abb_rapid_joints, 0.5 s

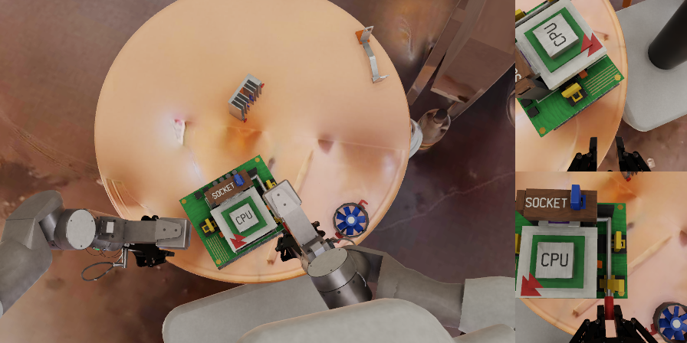R joints -4 31 -59 -103 55 29 -52, 258 -77 95, 46 11 -88, 24 -97 1, 11. L joints -57 44 108 -79 -16 -4 -40, 301 141 99, -18 -46 -87, -93 36 0, 21. Camera 113 32 1304, 22 -7 -97, -30 -95 0
T_ROB_R: MoveAbsJ [-3.9,30.9,-59.4,-103.0,55.1,29.0,-52.1], vmax, fine, tool0;
T_ROB_R: g_MoveTo 10.7;
T_ROB_L: MoveAbsJ [-56.9,44.4,108.4,-79.2,-16.2,-4.2,-39.9], vmax, fine, tool0;
T_ROB_L: g_MoveTo 21.4;

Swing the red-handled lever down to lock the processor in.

T_ROB_R: MoveAbsJ [-4.1,30.4,-59.3,-102.8,54.8,29.2,-52.1], vmax, fine, tool0;
T_ROB_R: g_MoveTo 25.7;
T_ROB_L: g_MoveTo 21.7;
